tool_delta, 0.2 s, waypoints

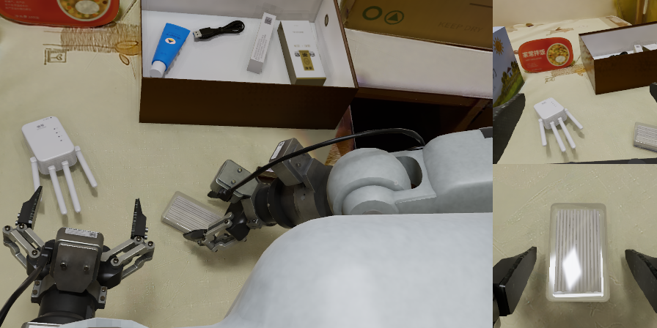R 97 804 401, -52 82 24, 41 0 91, 77. L -49 619 325, 1 25 97, 100 2 -2, 100. Camera 829, 17 84 52, 98 -20 0

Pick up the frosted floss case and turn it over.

R499499506500500500499
